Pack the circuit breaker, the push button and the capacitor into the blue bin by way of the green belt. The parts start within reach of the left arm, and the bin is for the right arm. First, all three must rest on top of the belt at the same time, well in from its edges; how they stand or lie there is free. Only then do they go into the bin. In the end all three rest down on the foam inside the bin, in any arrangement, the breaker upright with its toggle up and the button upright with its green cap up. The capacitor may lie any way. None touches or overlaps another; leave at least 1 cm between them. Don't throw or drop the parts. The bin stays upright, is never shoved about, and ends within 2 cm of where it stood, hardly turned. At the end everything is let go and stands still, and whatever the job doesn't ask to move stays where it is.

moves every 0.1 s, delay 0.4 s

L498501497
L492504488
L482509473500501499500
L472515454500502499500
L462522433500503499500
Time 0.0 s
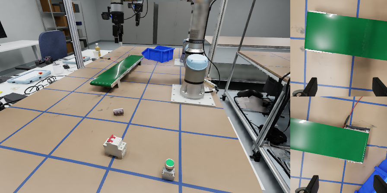C529 R484524623491600504507497600088 L457542504496600495513506599087

L456528411501504498500
L453534390501505498500
L464528409501504498500
L466532394501504498500
L471536378501505499500
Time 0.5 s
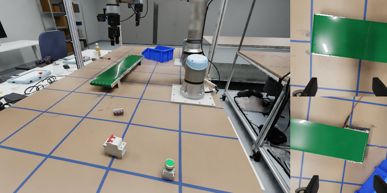C529 R484524623491600504507497600088 L451545494497600495515506599087

L479529400501504499500
L484534380501504499500
L492539364501505499500
L496532388501504499500
L505537371501505499500
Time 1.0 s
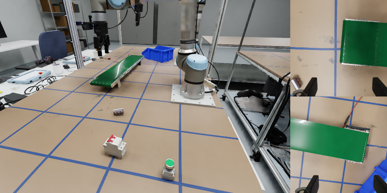C529 R484524623491600504507497600088 L439555463498600496519504598087

L517540359501505499500
L517533386501504499500
L529537373501504499500
L540539368502505499500
L535531395501504500500
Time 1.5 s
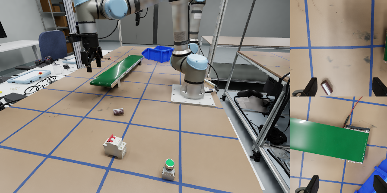C529 R484524623491600504507497600088 L436566422499600497525503597087

L546534388501504500500
L554535388501504500500
L545528413501503500500
L552529412501504500500
L555528418501504500500
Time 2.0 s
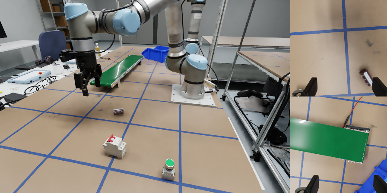C529 R484524623491600504507497600088 L444576389500600498529502596087

L556527422501504500500
L553525432501503500500
L542519448
L528513466
L517508481
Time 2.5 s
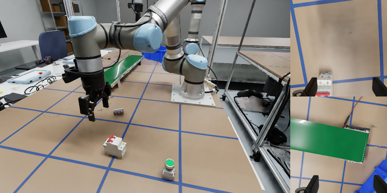C529 R484524623491600504507497600088 L459585360500600499532501595087

L508504490
L504502495
L502501498
hold
hold
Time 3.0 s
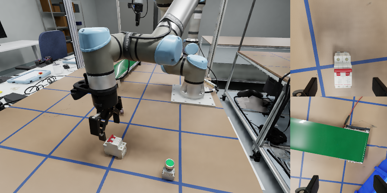C529 R484524623491600504507497600088 L470590345500600500534500594087

hold
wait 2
L501506501500499500487
L502512500500499500487
L503516500500498500487
L503519500
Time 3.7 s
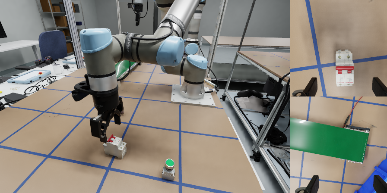C529 R484524623491600504507497600088 L471590345500600500534500594087

L503521500500498500482
L503523500500499500489
L502524500500499500489
L502524500500500500489
L502524500500500500494
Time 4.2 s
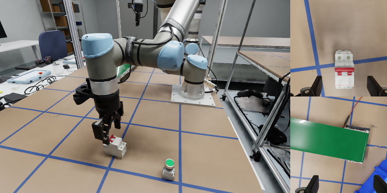C529 R484524623491600504507497600088 L472594345500600500533500594074

L502520500
L501517500
L501511500500500500460
L500507500500500500460
L500504500500500500460
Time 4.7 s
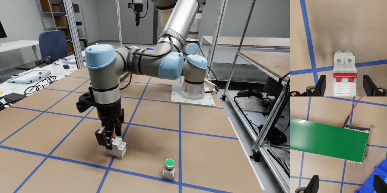C529 R484524623491600504507497600088 L472601345500600500533500594063

hold
L500500500500500500460
L500500500500500500460
L500493500500500500463
L500487500500500500463
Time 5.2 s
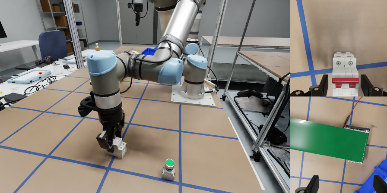C529 R484524623491600504507497600088 L472604345500600500533500594048

L500482500500500500463
L500476499
L499473499
L499473499
L499473499
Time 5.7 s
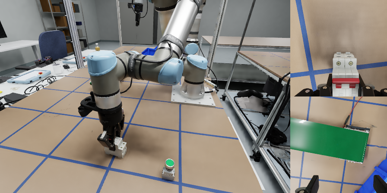C529 R484524623491600504507497600088 L473604345500600500533500594037

L499473499
L499473499
L499472499
L500472499
L500473499
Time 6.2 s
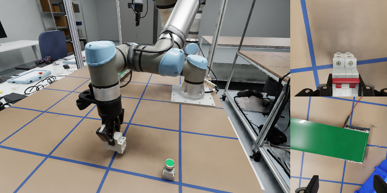C529 R484524623491600504507497600088 L473597345500600500533500594037

L500479499
L499485499
L499490499
L499493499
L499495499
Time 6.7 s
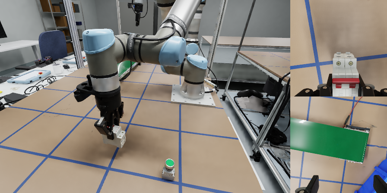C529 R484524623491600504507497600088 L473590345500600500533500594037

L499496499
L499496499
L500497499
hold
hold
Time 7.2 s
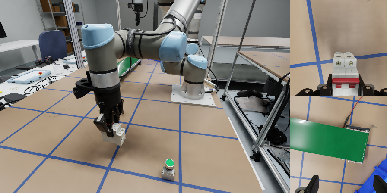C529 R484524623491600504507497600088 L472587345500600500533500594037

hold
hold
L497501503
L487501512
L471500525
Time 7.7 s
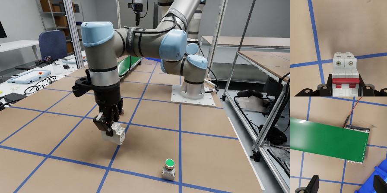C529 R484524623491600504507497600088 L472586345500600500533500594037

L451499544
L433498565
L417498587500499500490
L432499574
L425498592
L420498613
L436498595
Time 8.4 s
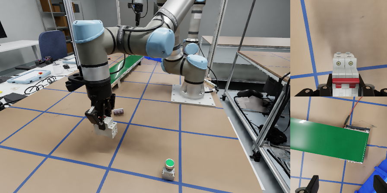C529 R484524623491600504507497600088 L462586354500600500533500594037

L430498620501499500490
L450499592
L444498621
L459499594
L455497628500499500490
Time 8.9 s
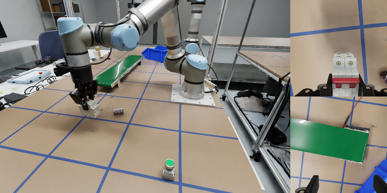C529 R484524623491600504507497600088 L439585382499600500532500595037

L467498600
L466497636
L476498606
L479497641500499499490
L487498610
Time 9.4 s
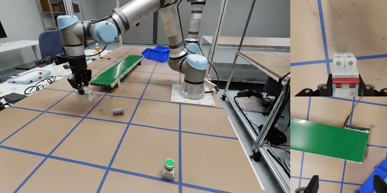C529 R484524623491600504507497600088 L424584414499600500531500595037

L493497643
L497498611
L506497643500499500490
L508498610
L520496639
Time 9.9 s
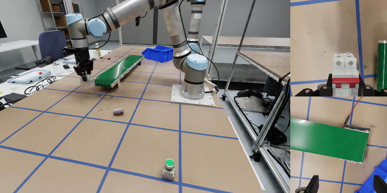C529 R484524623491600504507497600088 L416582455499600500530500595037

L518498607
L531496633500499499490
L526498602
L540496624
L555496638500498499490
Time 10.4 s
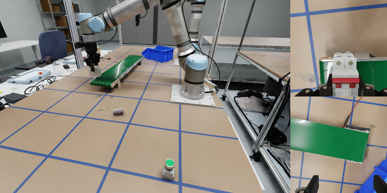C529 R484524623491600504507497600088 L417581489499600500530500596037

L548497613
L559496620
L566496616
L554497590
L558497588
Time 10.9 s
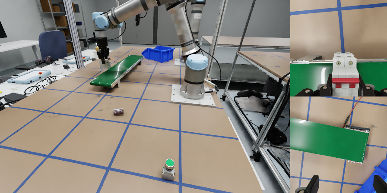C529 R484524623491600504507497600088 L427579525500600500529500596037

L557498579
L554498570
L544499555
L531500537
L518501522
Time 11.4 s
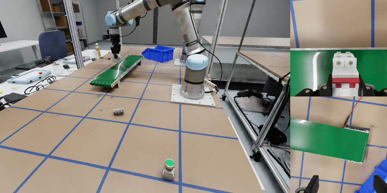C529 R484524623491600504507497600088 L445578557500600500528500596037

L510501511
L505502506
L503502503
L502502502
L501502501
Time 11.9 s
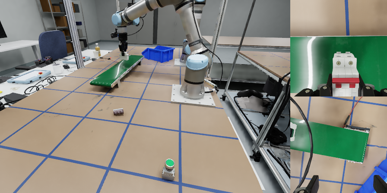C529 R484524623491600504507497600088 L457577572500600500528500596037

hold
hold
hold
hold
hold
